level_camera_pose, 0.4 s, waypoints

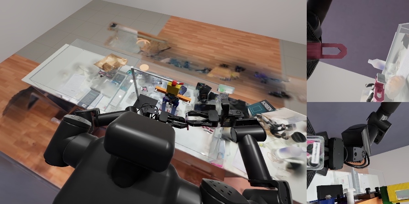R 195 690 298, -95 28 14, 21 28 94, 49. L 191 742 283, 97 2 -24, 22 28 93, 24. Camera 894, 0 86 51, 100 0 0
R549673324405528514521528594049 L548685321597502476522528593024

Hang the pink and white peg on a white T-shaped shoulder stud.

R549672324405528513521528594063 L548685321597502476522528593000
